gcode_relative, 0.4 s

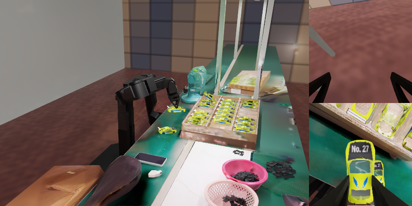R 465 -158 163, 22 13 -97, 49 -87 -1, 35. L 610 263 -228, 84 8 -53, 1 -99 -12, 99. Base. Camera 943 -1833 815, -33 88 -34, 94 35 0

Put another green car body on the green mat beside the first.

T1 G91 G1 X-27.3 Y2.4 Z-33.4 A-0.1 B-0.5 C3.7 S0.0
